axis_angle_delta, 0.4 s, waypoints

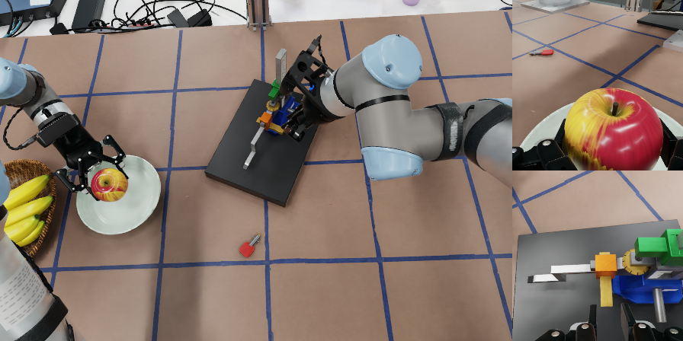R 582 -65 145, 25 42 -87, 86 -51 0, 25. L 471 336 78, -70 -59 -40, -65 76 0, 74. Camera 171 -20 808, 41 4 -91, -2 -100 -5

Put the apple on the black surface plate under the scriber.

right position: 0.0 0.0 0.0; rotation: 0.23 -0.97 -0.01 0.1; gripper: 2.5
left position: 5.5 -13.2 2.4; rotation: 0.27 -0.12 0.95 24.2; gripper: 3.3
